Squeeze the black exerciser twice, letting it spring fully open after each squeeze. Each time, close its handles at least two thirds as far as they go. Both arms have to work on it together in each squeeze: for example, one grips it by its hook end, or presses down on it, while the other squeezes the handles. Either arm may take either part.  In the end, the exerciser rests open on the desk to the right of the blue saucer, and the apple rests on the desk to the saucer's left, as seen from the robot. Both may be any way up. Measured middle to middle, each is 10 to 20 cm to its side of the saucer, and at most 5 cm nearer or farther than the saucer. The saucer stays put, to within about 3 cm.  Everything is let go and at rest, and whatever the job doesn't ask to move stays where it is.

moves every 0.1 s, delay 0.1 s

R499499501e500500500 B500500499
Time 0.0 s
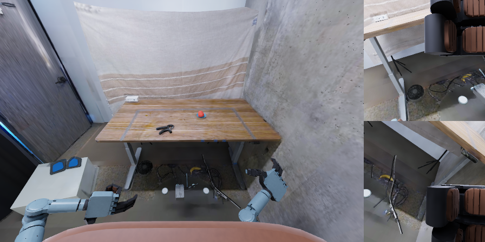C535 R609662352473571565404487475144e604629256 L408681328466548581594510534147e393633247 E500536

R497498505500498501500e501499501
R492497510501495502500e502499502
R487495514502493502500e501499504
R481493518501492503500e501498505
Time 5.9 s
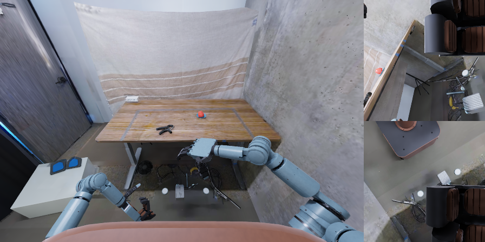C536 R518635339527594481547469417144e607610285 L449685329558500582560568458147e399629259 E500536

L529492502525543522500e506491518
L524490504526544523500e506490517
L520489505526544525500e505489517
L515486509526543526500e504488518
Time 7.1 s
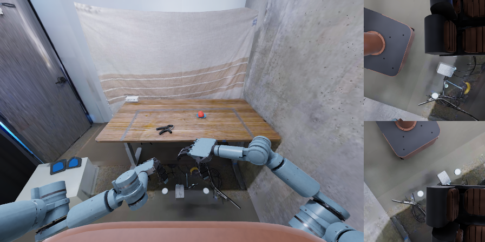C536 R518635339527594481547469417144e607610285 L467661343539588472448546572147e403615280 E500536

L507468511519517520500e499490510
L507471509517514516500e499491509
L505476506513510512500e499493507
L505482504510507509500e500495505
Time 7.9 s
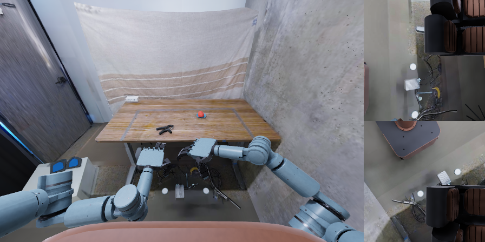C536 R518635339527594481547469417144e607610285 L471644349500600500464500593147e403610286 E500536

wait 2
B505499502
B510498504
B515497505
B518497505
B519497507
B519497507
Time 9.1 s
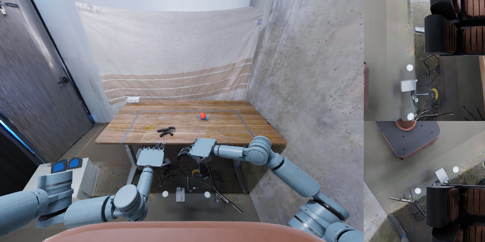C536 R522637340527594481547469417144e610612286 L474646350500600500465500594147e406612287 E500536

B519496507
B519496507
B519496507
B519497508
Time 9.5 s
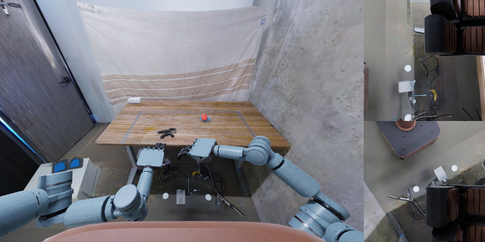C536 R520635341528594481548469418144e609610288 L472644351500600500464500593147e405610287 E500536

B518497508
B518497508
B518496507
B518496507
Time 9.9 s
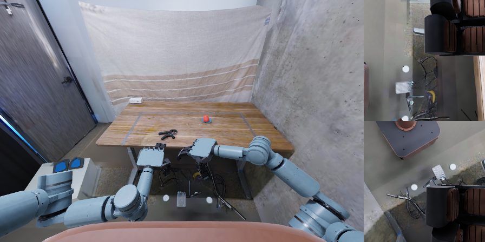C536 R522633340527594481547469417144e610608287 L474642350500600500464500593147e406608287 E500536

B519496507
B519496507
B519496508
B518496507
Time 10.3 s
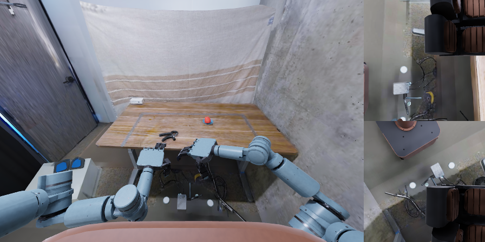C536 R521633339527594481547469417144e609607285 L473642349500600500465500593147e405608285 E500536

B518496507
B518496508
B518497507
B519497507
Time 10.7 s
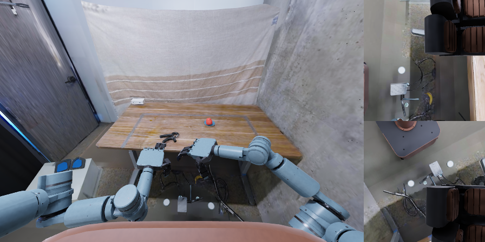C536 R518633339528594481547469417144e607608286 L471643349500600500464500593147e403609285 E500536

B519497508
B519496507
B519496508
B518496508
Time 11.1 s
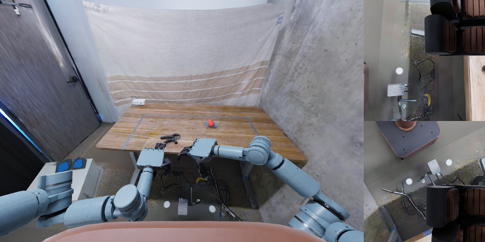C535 R516633342527594481547469417144e605608288 L469642351500600500464500593147e401608288 E500536

B518496507
B518496507
B518496507
B518496507
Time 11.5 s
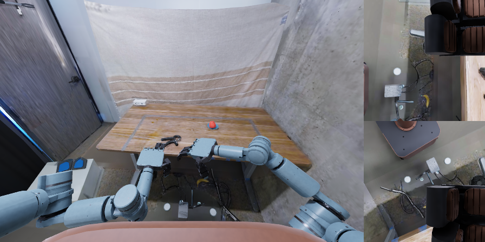C536 R524633338528594481547469418144e613608285 L477643348500600500464500593147e409609284 E500536

B518496508
B519496508
B519497507
B519497508
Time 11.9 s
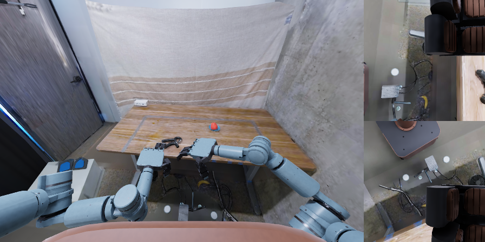C536 R519633339528594481548469418144e608608286 L471643348500600500463500593147e404609284 E500536

B519497507
B518496507
B518496508
B518496507
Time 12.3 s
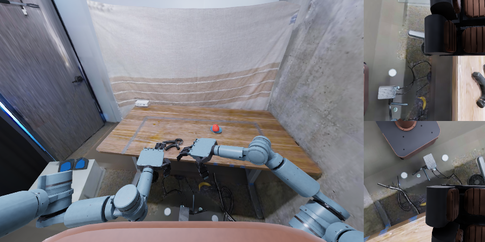C536 R520635340527594481547469417144e608609287 L472644350500600500464500593147e404610286 E500536

B518496507
B518496508
B518496507
B518496507
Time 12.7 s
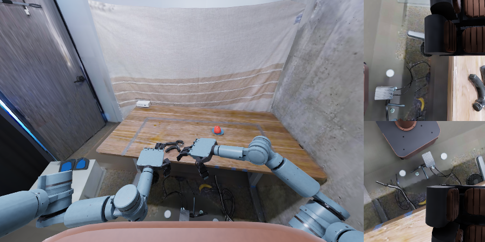C535 R521633341528594481548469418144e610607288 L473642350500600500464500593147e406608287 E500536

B519497508
B519497508
B519497507
B519497507
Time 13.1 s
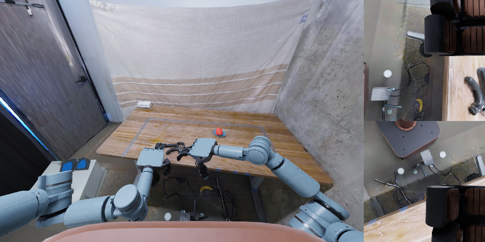C536 R521636341528594481548469418144e610611288 L474645350500600500463500593147e406611286 E500536

B518497507
B518497507
B518497507
B518497508
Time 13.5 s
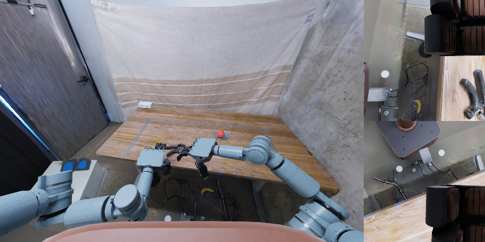C536 R520635340528594481547469417144e608609287 L472644350500600500464500593147e405610286 E500536

B519497508
B519497508
B519497508
B519497507
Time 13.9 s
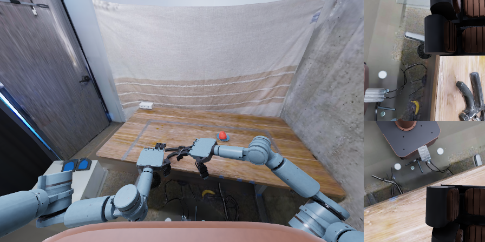C536 R518634340528594481547469417144e607609287 L471643350500600500464500593147e403609286 E500536

B518497507
B518497507
B518497507
B519498507
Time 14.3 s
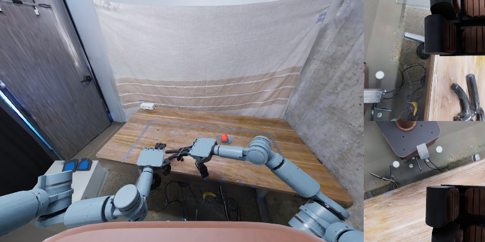C535 R518632342527594480546469417144e606607288 L471641353500600500465500594147e402607290 E500536

B519498507
B519498507
B519498508
B518498508
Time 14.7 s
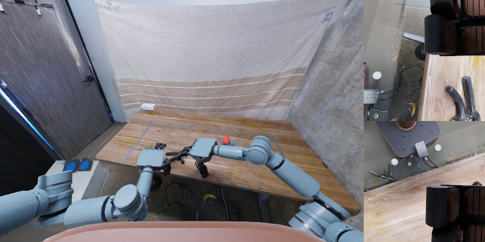C536 R520635341528594481548469418144e609610288 L472645351500600500464500593147e405611287 E500536

B518498507
B518498507
B519498507
B519497507
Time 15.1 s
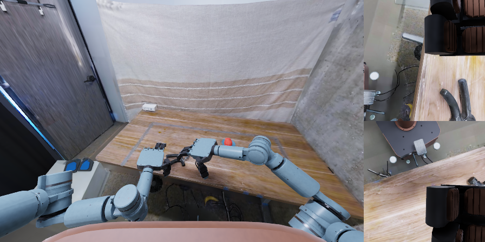C535 R518634336527594481547469417144e607609283 L470644346500600500464500593147e403610282 E500536

B519497508
B519497508
B519498507
B518498508
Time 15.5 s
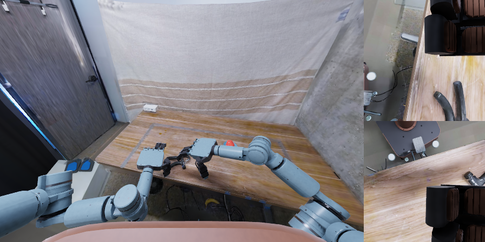C536 R521631340528594481548469418144e609606287 L473640349500600500464500593147e405606286 E500536

B518498507
B518498507
B519498508
B519498507
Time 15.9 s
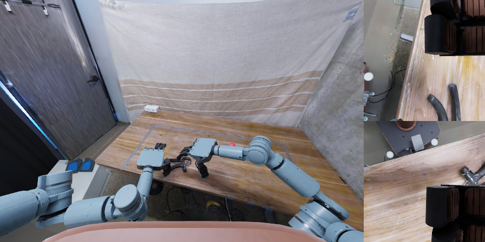C536 R517635338527594481547469417144e606610285 L470644348500600500464500593147e402610285 E500536

B519498507
B519498508
B519498507
B519497507
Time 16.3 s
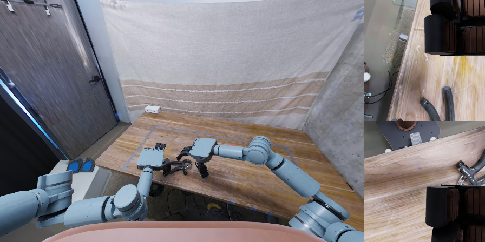C536 R520633340528594481548469418144e609608288 L472643350500600500463500593147e405609286 E500536

B518497508
B518497507
B518498507
B519498508
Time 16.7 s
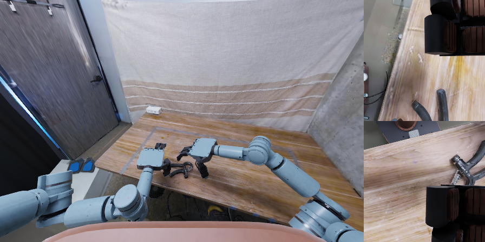C535 R521634341527594481547469417144e609609288 L473643351500600500464500593147e406609288 E500536

B519498507
B519498507
B519498507
B514498506
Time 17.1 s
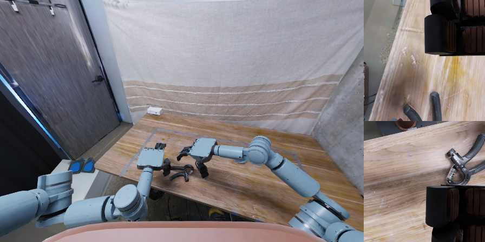C536 R516634340527594481547469417144e604609286 L468643349500600500464500593147e400609286 E500536

B509499504
hold
hold
hold
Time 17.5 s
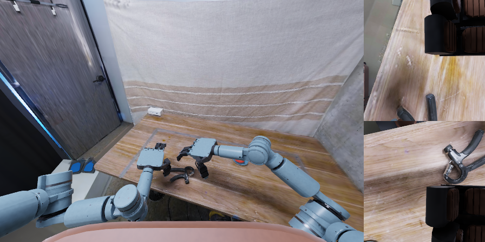C534 R523634343527594480546469417144e610609288 L475643353500600500466500594147e407609291 E500536

hold
hold
R498505503500499499460 L505504500500499500460
R497510506500499499460 L509507500500499500460
R497510506499499500460 L510507498499500500482
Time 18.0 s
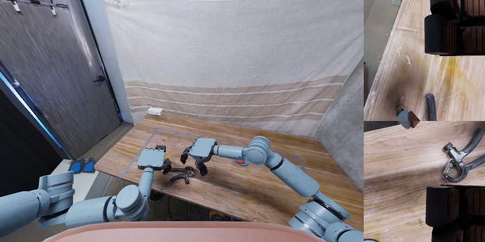C534 R523635344528594481546469417104e610609288 L476644353500600500465500594107e408610290 E500536

R496509506499499500464 L510508499499499500489
R496510506499500500495 L511508499
R496509506 L510507498
R497509505500499500500 L508507499
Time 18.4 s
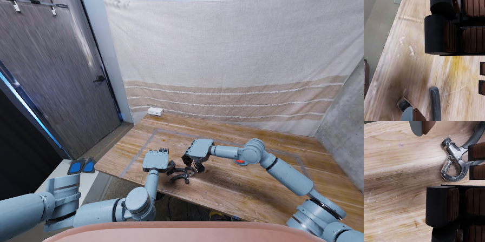C534 R521640347528594480547469417062e608609288 L481648353500600499464501593090e413611288 E500536

R497508505 L508507499500499500500
R497507504 L508506499
R498507504 L507505499
R498506504 L506504499
